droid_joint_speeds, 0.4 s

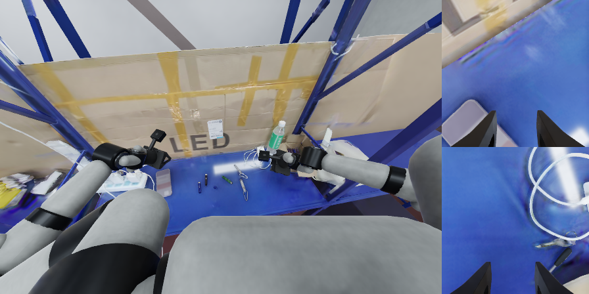R joints -23 64 -51 -126 -3 46 -26, 461 -181 105, 38 17 -91, 91 -25 33, 29. L joints 29 69 34 -137 58 53 -14, 460 307 175, 58 -28 -77, -42 -91 1, 26. Torso joints 696. Base. Camera 66 62 652, 70 1 -72, 0 -100 -1

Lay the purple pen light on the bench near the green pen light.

[-0.14, 0.23, -0.06, 0.19, -0.36, -0.39, -0.27, 0.67, 0.00, 0.00, 0.00, 0.00, 0.00, 0.00, 0.00, 0.71, 0.000, 0.000, 0.000, 0.000]
